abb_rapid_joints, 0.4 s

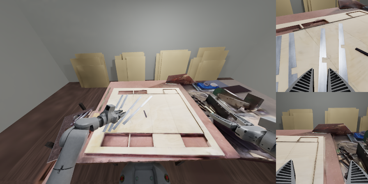R joints -114 -7 55 -140 42 -20 27, 355 -487 201, 94 0 -35, -1 -100 -2, 119. L joints 75 14 -9 -138 6 53 -41, 498 172 73, 70 -42 -57, -51 -86 0, 29. Base. Camera 67 26 632, 79 1 -62, -1 -100 -3
T_ROB_R: MoveAbsJ [-114.0,-7.2,55.2,-139.6,42.2,-20.4,27.1], vmax, fine, tool0;
T_ROB_R: g_MoveTo 119.2;
T_ROB_L: MoveAbsJ [75.4,14.3,-9.1,-138.2,6.0,52.9,-41.3], vmax, fine, tool0;
T_ROB_L: g_MoveTo 29.2;
Set_base [0.0,0.0,0.0];

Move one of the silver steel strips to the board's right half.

T_ROB_R: g_MoveTo 119.1;
T_ROB_L: MoveAbsJ [76.0,14.3,-9.0,-138.6,6.1,52.6,-41.3], vmax, fine, tool0;
T_ROB_L: g_MoveTo 29.6;
Set_base [-0.1,0.0,0.0];
